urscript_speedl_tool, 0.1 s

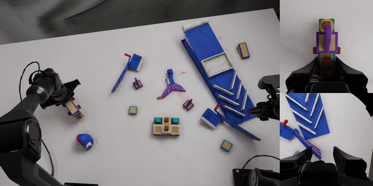R 337 703 234, 2 99 17, 100 -3 7, 48. L -383 791 355, -15 97 18, 79 1 62, 31. Camera 843, -9 91 41, 99 10 0

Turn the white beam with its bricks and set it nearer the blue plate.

speedl(in_tool([0.000, 0.000, 0.000, 0.00, 0.00, 0.00]), a=5) # right
rq_move(133) # right
speedl(in_tool([-0.050, -0.007, -0.013, 0.20, 0.00, -0.71]), a=5) # left
rq_move(255) # left
